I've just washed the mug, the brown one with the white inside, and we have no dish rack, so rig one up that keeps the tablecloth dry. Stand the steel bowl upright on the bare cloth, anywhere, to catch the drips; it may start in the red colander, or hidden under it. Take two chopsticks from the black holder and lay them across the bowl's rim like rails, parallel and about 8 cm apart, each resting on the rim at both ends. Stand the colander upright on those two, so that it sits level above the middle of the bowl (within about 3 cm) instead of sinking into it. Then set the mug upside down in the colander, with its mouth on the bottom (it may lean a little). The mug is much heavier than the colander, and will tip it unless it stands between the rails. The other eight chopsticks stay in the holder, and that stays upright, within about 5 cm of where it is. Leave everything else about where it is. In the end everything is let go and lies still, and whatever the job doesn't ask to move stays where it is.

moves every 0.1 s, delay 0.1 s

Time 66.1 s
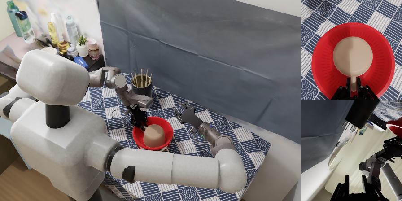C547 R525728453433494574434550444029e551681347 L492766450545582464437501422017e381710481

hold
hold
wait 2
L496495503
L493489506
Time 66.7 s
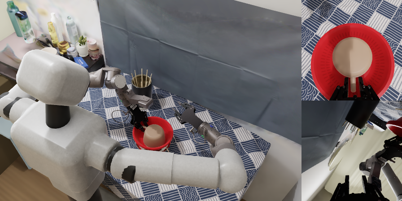C547 R525728453433494574434550444029e551681347 L492766450545582464437500422022e380709481

L489478510
L486471512
L485469514
L485470514
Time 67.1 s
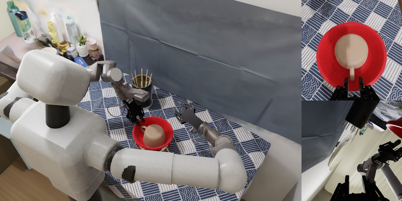C547 R525728453433494574434550444029e551681347 L487758454545582464437500422022e376705482

L490478510
L494485507
L497493502
L499496501
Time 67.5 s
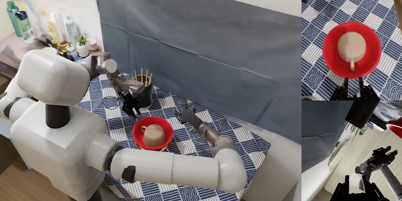C547 R525728453433494574434550444029e551681347 L483751457545582464437500422022e372701483

hold
hold
hold
hold
